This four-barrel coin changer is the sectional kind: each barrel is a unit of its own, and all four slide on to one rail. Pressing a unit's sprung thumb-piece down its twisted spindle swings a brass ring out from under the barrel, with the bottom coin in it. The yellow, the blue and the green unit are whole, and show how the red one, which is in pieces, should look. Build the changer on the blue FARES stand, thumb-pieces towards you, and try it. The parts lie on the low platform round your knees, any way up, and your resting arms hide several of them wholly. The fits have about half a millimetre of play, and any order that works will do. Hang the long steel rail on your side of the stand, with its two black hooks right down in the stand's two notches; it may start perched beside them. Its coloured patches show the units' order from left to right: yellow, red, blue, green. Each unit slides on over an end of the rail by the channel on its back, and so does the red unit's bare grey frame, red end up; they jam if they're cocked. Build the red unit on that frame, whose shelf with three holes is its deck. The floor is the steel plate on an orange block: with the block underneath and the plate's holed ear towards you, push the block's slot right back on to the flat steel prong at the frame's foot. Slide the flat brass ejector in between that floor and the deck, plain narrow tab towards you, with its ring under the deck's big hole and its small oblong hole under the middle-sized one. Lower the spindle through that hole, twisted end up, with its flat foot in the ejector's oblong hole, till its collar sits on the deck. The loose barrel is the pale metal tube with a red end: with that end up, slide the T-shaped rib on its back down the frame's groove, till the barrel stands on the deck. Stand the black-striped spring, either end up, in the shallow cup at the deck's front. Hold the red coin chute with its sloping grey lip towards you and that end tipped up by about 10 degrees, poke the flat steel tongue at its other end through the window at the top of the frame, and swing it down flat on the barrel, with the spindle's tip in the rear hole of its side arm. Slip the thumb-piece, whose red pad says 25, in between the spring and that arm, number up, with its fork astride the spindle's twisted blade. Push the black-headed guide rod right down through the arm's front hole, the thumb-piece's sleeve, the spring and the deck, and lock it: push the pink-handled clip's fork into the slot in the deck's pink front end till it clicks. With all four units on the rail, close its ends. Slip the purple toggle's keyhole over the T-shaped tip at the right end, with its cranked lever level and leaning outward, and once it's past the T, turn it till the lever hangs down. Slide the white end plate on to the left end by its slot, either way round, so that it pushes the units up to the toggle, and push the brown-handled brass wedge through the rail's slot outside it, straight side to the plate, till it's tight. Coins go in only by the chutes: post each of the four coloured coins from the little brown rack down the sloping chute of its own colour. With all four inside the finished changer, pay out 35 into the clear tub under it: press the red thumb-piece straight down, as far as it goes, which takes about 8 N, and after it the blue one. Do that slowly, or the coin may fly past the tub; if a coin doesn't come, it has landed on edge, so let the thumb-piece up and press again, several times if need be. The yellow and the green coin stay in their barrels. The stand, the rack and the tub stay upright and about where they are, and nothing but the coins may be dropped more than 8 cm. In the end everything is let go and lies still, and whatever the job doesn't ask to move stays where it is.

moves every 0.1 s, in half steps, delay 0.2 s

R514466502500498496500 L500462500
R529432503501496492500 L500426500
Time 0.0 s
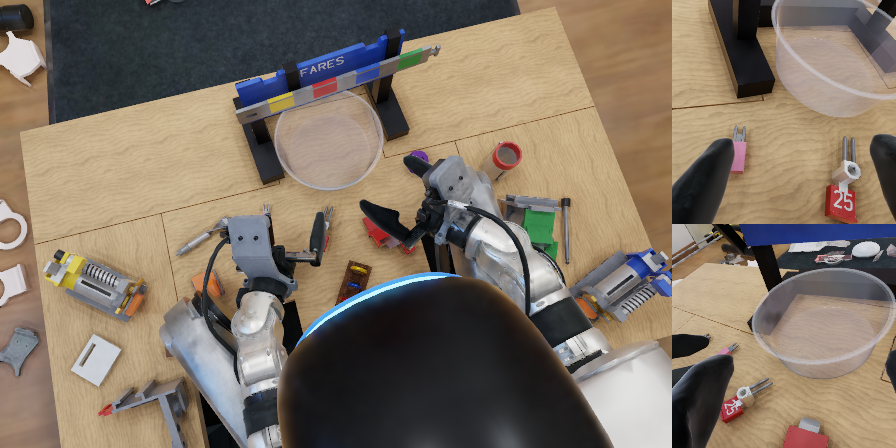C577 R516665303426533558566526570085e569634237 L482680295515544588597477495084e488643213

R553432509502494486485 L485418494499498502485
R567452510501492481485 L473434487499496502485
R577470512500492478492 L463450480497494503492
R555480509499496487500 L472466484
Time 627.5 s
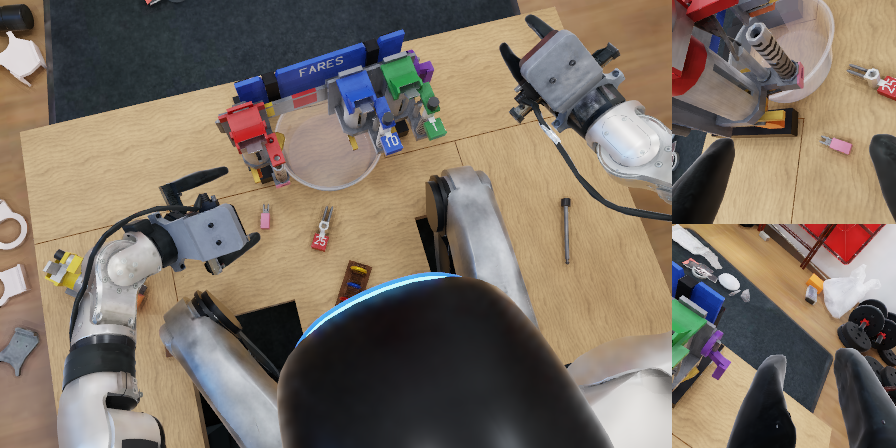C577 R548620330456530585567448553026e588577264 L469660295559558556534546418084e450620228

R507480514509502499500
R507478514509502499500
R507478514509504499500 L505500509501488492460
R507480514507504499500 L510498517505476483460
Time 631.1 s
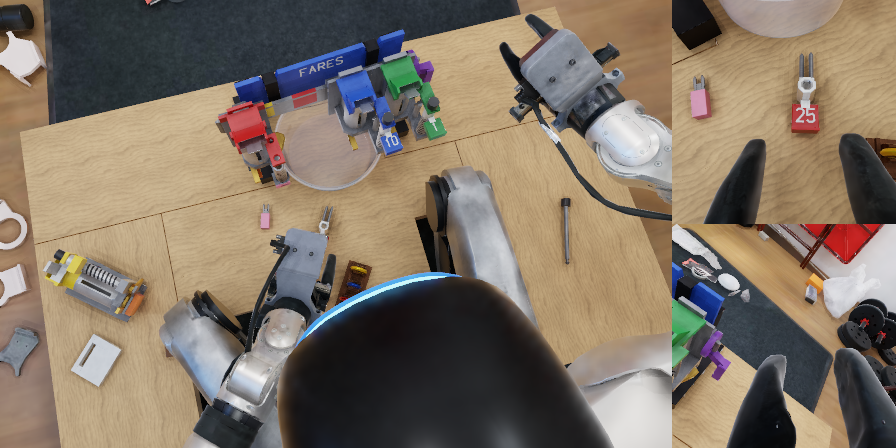C577 R548620330456530585567449553026e588577264 L491683282517568572597503475045e464636211

R507480514510502497500 L516500493
R507480514509504499500 L516500493
R507480514509504499500 L516500493
R507480514507504499500 L510500496
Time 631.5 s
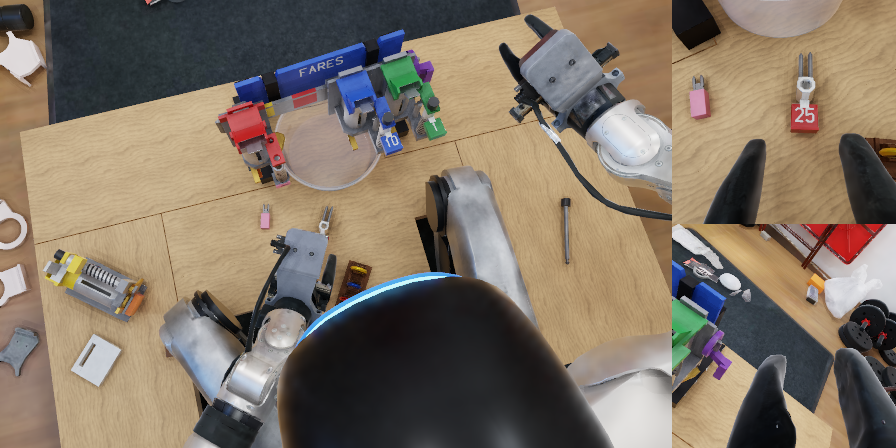C577 R548620330456530585567448553026e588577264 L492683281517568572597502474045e464636211

R506480511507502499500 L508500497
R506480511507502499500 L505500498
R505480513509502499500
R505480513507502499500
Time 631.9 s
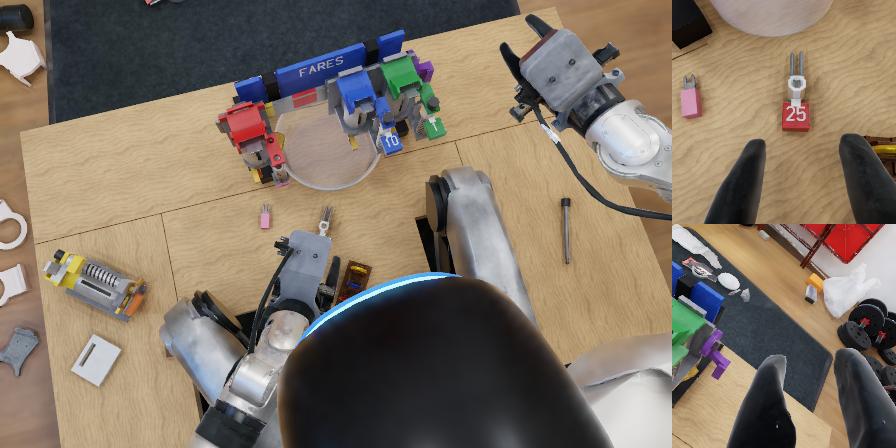C577 R548620330456530585567448553026e588577264 L492683281518568571596502474045e465636211

R505480513507502499500
R507480514507502499500
R507480514509504499500
R507480514509504499500
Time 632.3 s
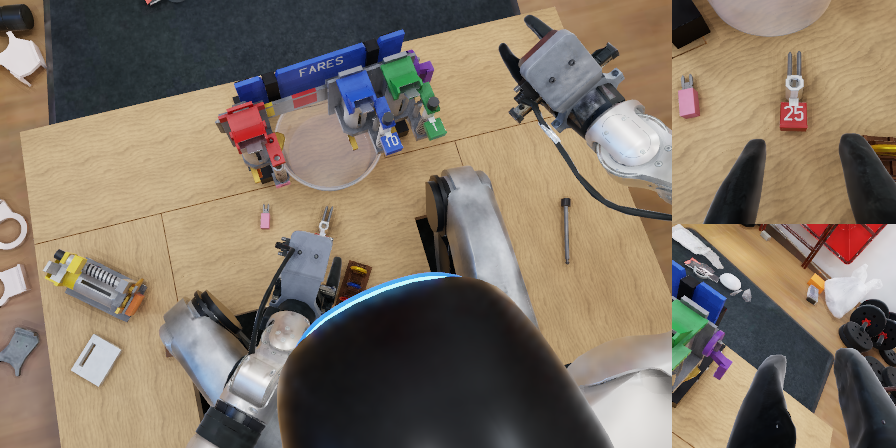C577 R548620330456531584567449554026e588577264 L493683281519568571596501474045e465636211

R507480514509504499500
R505480513507502499500
R505480513507502499500
R505480513507502499500
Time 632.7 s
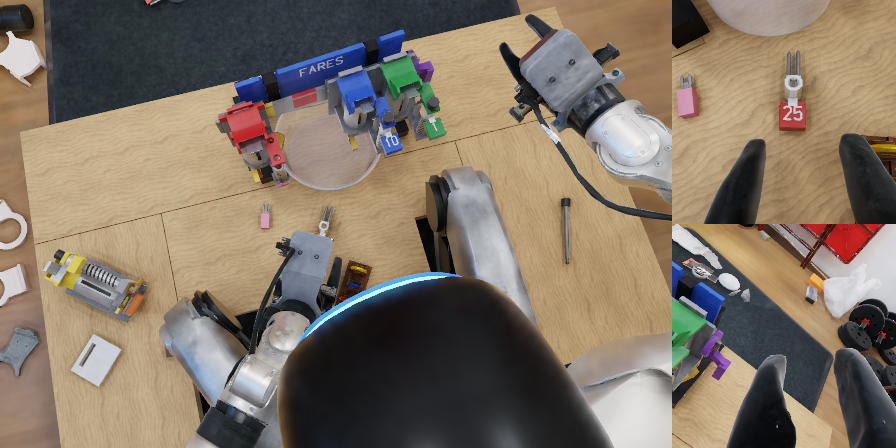C577 R548620330456530585567449553026e588576264 L493683281519568571596501474045e465636210

R507480514509502499500
R507480514509502499500
R506482511509502499500
R505484509507502499500
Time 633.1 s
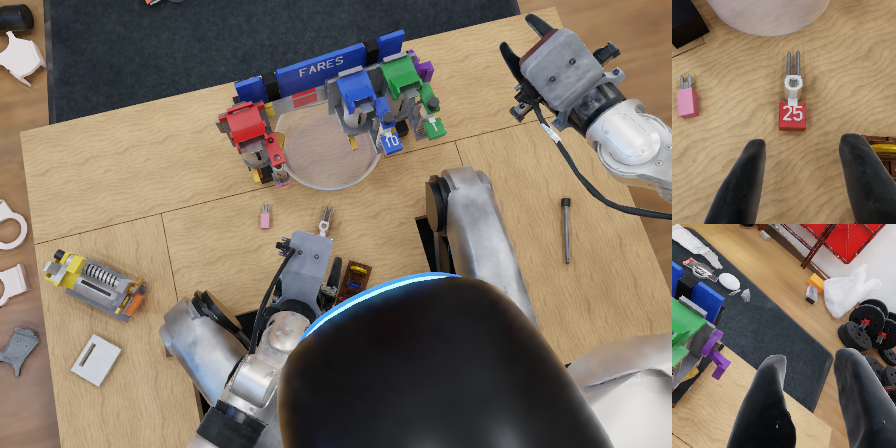C577 R548620331456530585567448553026e588576264 L493683281519568571596501474045e465636210

R505486509507502499500
R503486508
R503486508
R503488508
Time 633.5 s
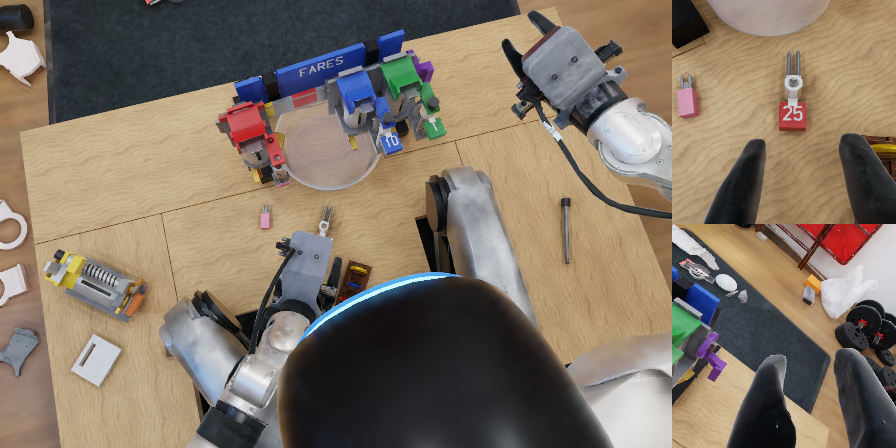C577 R548619331457529585568448552026e588576264 L493683281519568571596501474045e465637211

R503488508
R503488508 L498508510
R503488508 L497516523498500504500
R503488508 L498526532
R504490506 L499530530
R502492505 L498530525
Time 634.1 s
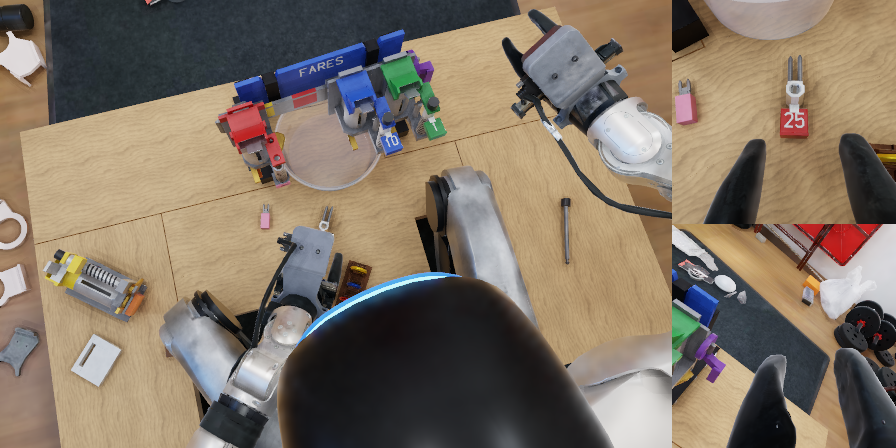C577 R548619331457528586568447551026e588576264 L493685285518568571596502474045e467637214

R501496503 L496518516
R501496503 L499514513
R501496503 L501512513
R502496501 L498514516
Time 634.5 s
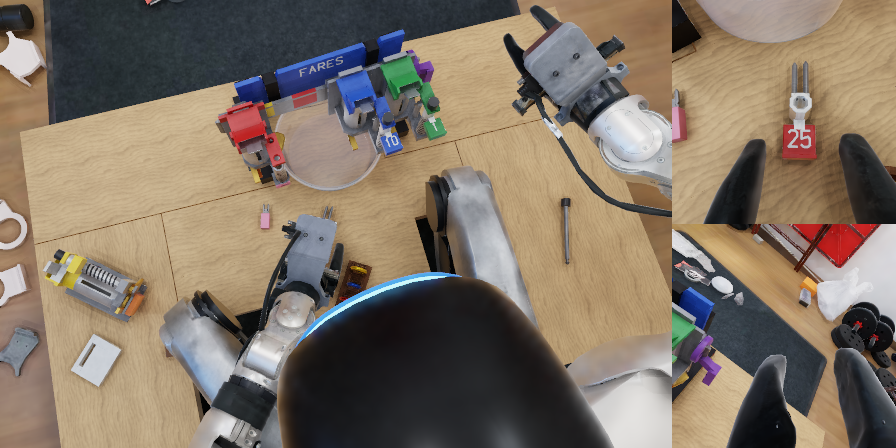C577 R549618331457528586568447551026e588576264 L493688287517569571596503474045e469638217

R502498501 L499510513
R501498503 L499510513
R501498503 L501510513
L500510515
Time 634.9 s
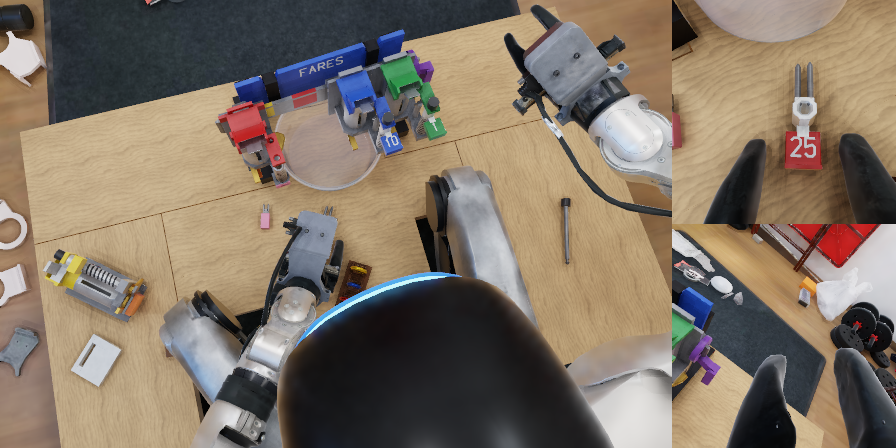C577 R549618332457528586568447550026e588576264 L494691289517569570597503474045e470639219

L497508512
L496506505
L496506500
L496506498
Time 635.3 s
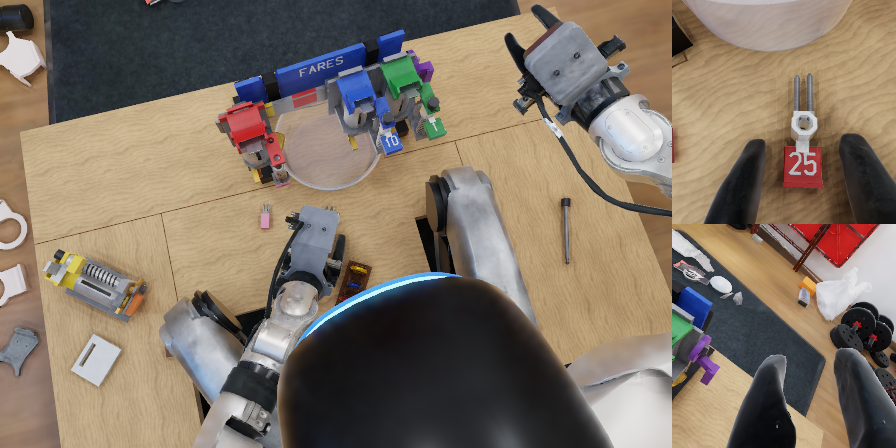C577 R549618332458528586568446550026e588576264 L494691291517568571597503474045e471639221

L496506498
L496506498
L496506498
L496506498
L496504498
L497506497
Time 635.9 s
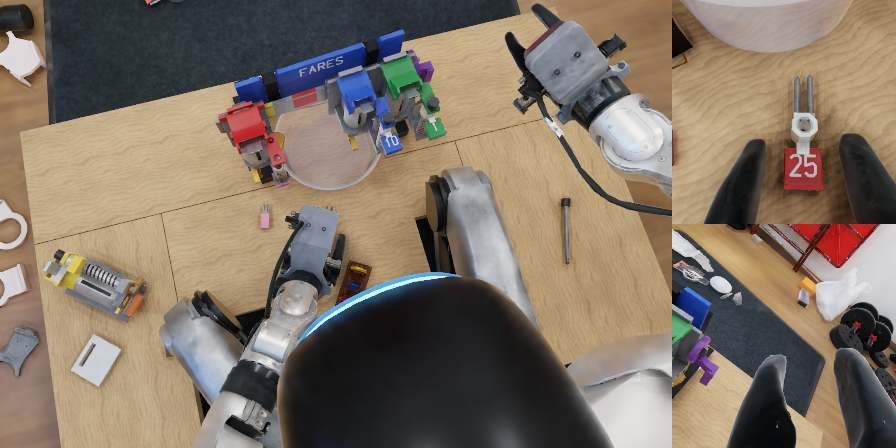C577 R549618332458527586568446550026e588576264 L494691291518568572596503474045e471639221

L499504497
L497502497
L497500497
L499500497497500501460
L501498498498500499460
L498498499500500500470
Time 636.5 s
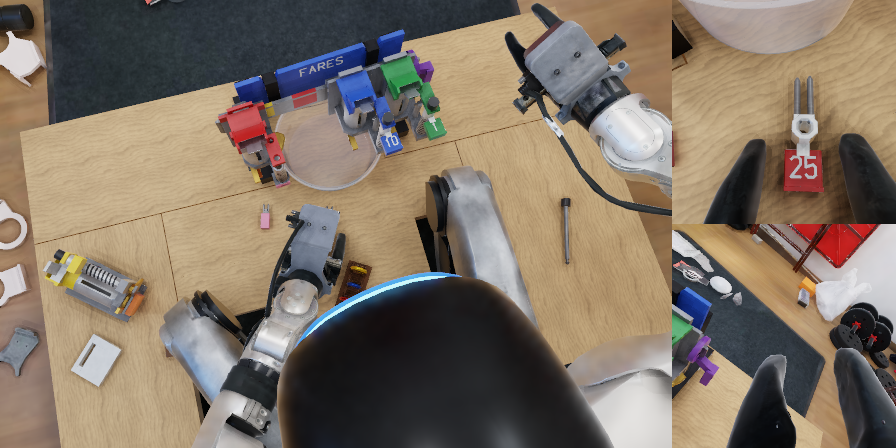C577 R549618332458527586568446550026e588576264 L495691291518568571596503473026e471639221

L497498501500500500479
L496498500500500500479
L497498501500498500479
hold
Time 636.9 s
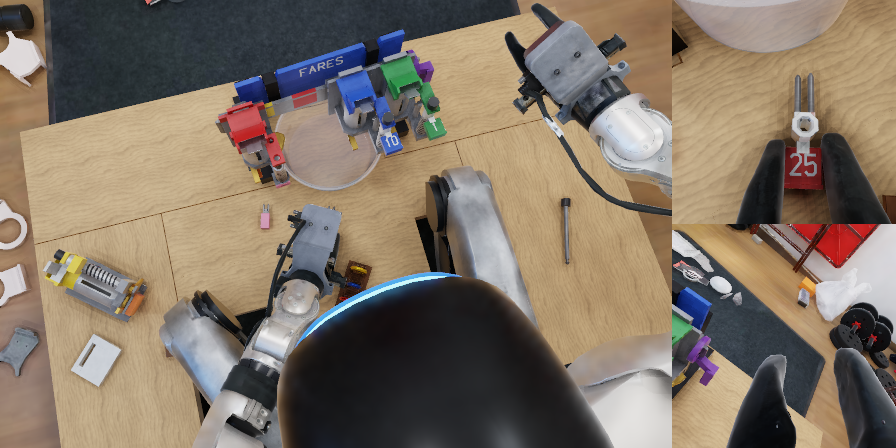C577 R549618332458527586568446550026e588576264 L495691291518569571596503473022e471639221

hold
hold
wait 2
R476502495498486499540 L496468498
R453506489498472499540 L497438497
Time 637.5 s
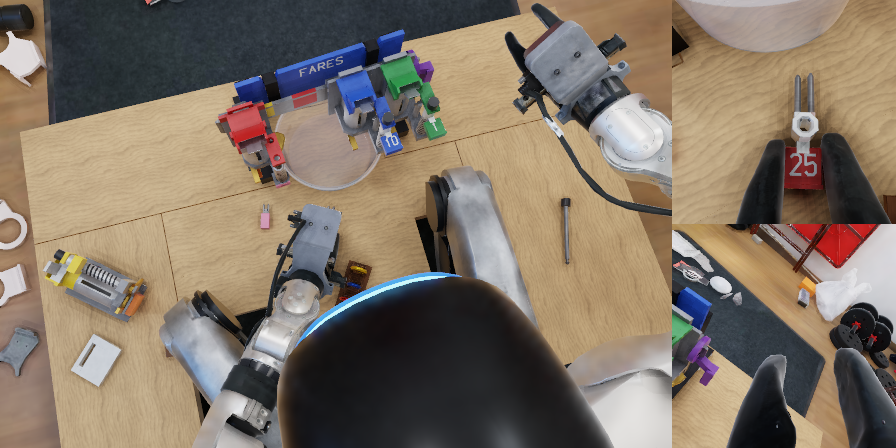C577 R548618332457527586567446551033e588577264 L494691291517569570596504474022e470639221

R459506490498476499540 L506438500
R456510486499472497526 L516448492505486493490
R445510482500466496514 L515458478507470494490
R436512478502460494500 L510458470507462494490
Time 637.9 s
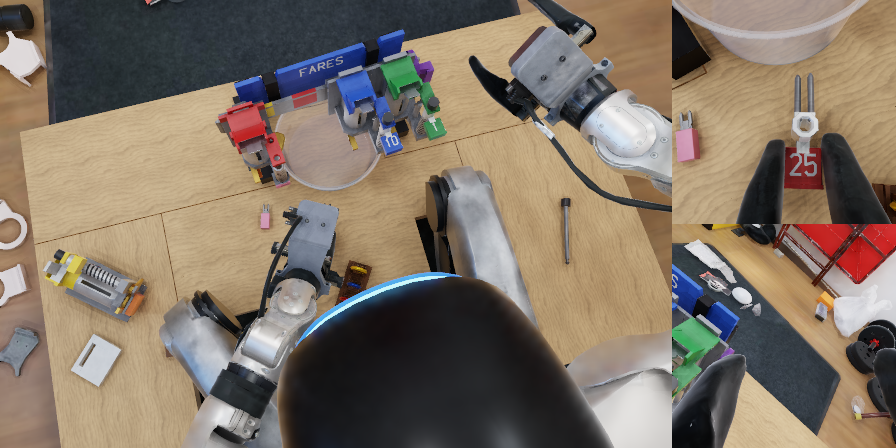C577 R541619330445528579559447561081e588580265 L493684289514570570597504476022e469638218

R436514476501460492500 L509456473507460494490
R438516472502460490500 L492444493506460496490
R439518471503460488500 L485428509509460495490
R447518472503464488500 L479418520510466497490
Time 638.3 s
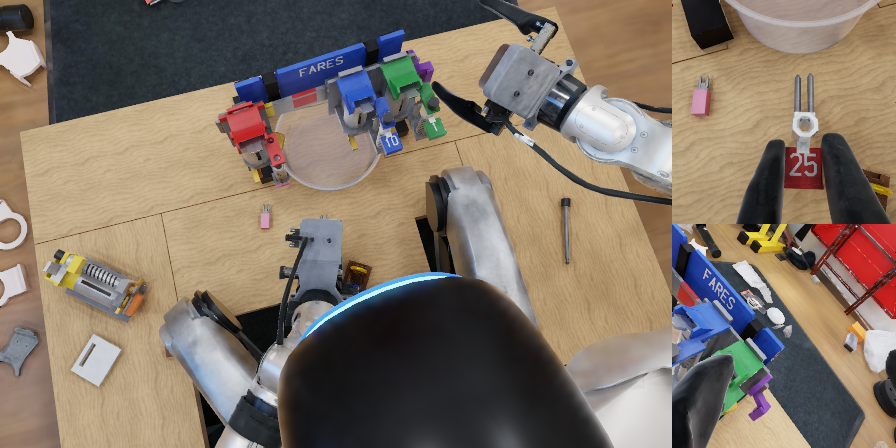C577 R529621326428529563541445573085e588585267 L494678284497568573600503501022e474641213

R457518474503468488500 L479418520510470497490
R464518477501472487500 L481424520509476499490
R466518477501474487500 L482420517512478498490
R466518477501474487500 L480418511511480500490
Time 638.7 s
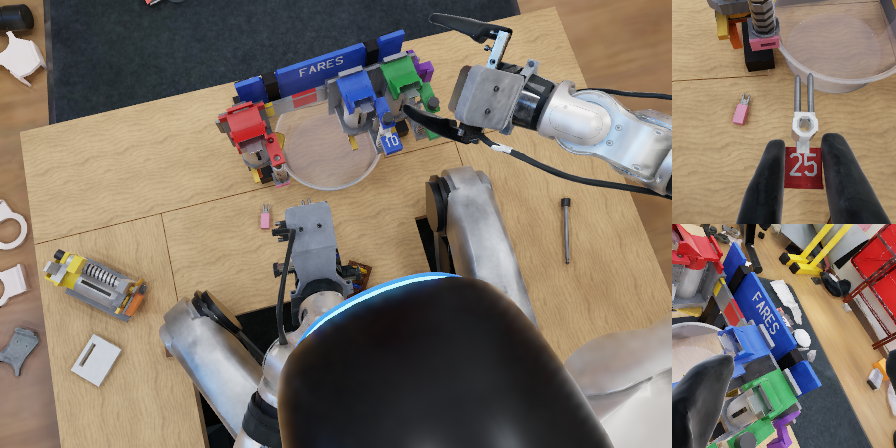C577 R521623321418533547521441578085e587590270 L490664288482564575598503521022e480642215

R469518476503474488500 L482420508513480501490
R463520474504472484500 L491450505509490499490
R458524470503468482500 L500478500
R456526469505464478500 L506492500
